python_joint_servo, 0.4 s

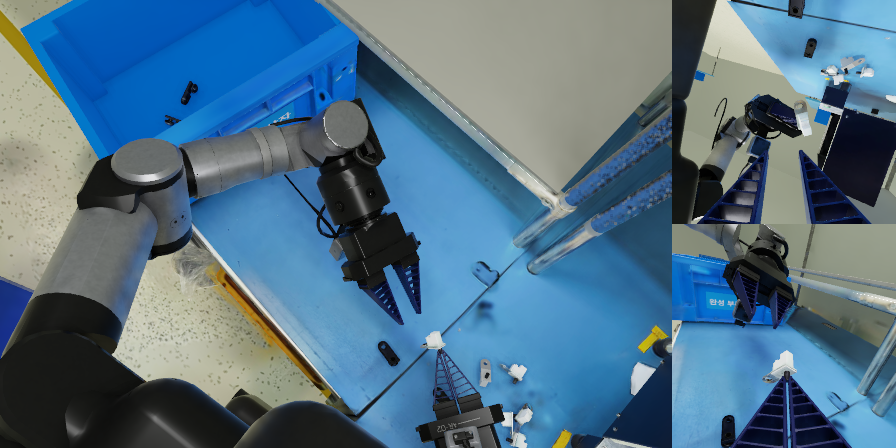R joints 18 -47 30 -113 13 -24 -70, 280 -88 143, 65 76 -6, 75 -62 21, 5. L joints -57 38 -56 -60 137 84 -4, 299 -10 177, -48 -80 -35, 87 -38 -33, 32. Camera 166 25 1012, 21 15 -97, 56 -83 0
right.servo_j([0.319, -0.823, 0.530, -1.976, 0.229, -0.418, -1.224])
right.gripper.move(0.005)
left.servo_j([-0.991, 0.668, -0.978, -1.040, 2.393, 1.459, -0.062])
left.gripper.move(0.032)

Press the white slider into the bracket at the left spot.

right.servo_j([0.360, -0.667, 0.515, -1.898, 0.280, -0.549, -1.370])
right.gripper.move(0.000)
left.gripper.move(0.031)
